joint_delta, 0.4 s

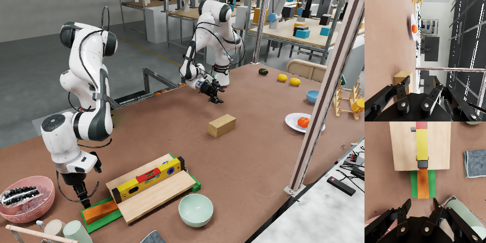R joints 12 31 -40 -111 30 132 -130, 566 -781 119, 3 3 -100, 100 -7 3, 68. L joints -62 29 -16 -148 107 83 95, 341 183 144, 100 -2 1, -1 1 100, 73. Camera 1270 -850 857, -67 51 -55, 61 79 -1

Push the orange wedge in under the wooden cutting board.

R495531500519491502500501 L500500500500500500500499
